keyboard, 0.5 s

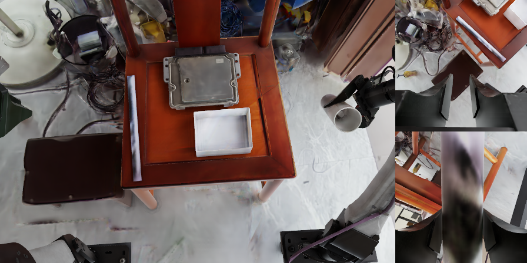R 356 878 350, -55 83 6, 54 41 -74, 58. L -344 586 253, 50 64 58, 76 0 -65, 30. Camera 1274, -2 95 32, 100 2 0

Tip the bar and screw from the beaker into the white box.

R> a48 r87 s3 i14 q25 l12 x41
